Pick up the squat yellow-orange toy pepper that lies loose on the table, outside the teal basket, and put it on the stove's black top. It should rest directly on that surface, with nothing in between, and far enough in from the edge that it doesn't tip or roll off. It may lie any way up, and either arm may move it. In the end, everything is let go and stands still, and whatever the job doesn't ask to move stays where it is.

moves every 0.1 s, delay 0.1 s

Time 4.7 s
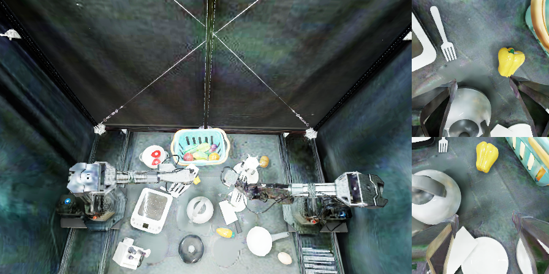C563 R523749318437573526543505590068 L480756322490598518564493577068

L509507510512517509500
L510507509512517509500
L510507509512517509500
L509506509512517509500
L506506505509512507500
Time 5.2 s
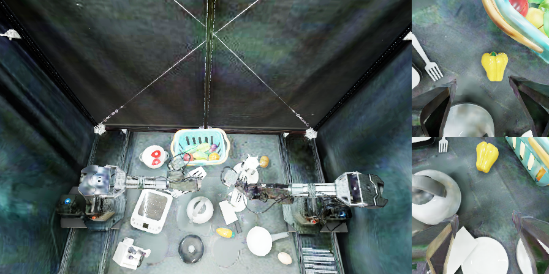C563 R523749318437573526543505590068 L484757328486592538581489558068

L507505504508511506500
L506505505508511506500
L506505504508512506500
L505504501505509505500
L506505501505509505500
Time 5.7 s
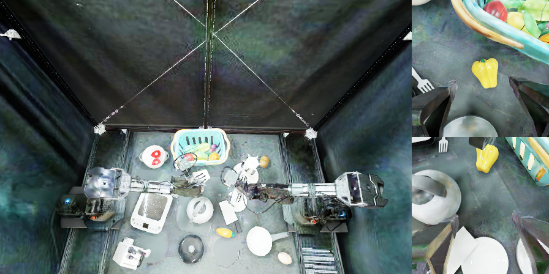C563 R523749318437573526543505590068 L486758331486586550589489545068

L506505503506509505500
L506505504507511505500
L505505501506509504500
L503505499503506503500
L501505498502503503500
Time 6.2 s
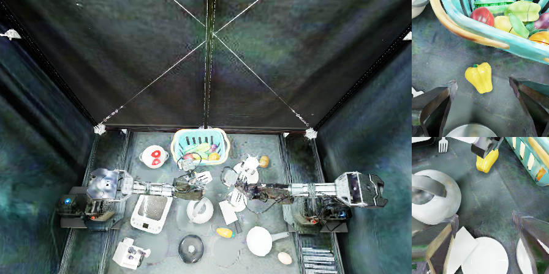C563 R523749318437573526543505590068 L488757334488581557593489536068

L500506497501503503500
L500505497501503503500
L501504497501503502500
L501504497
L500503498
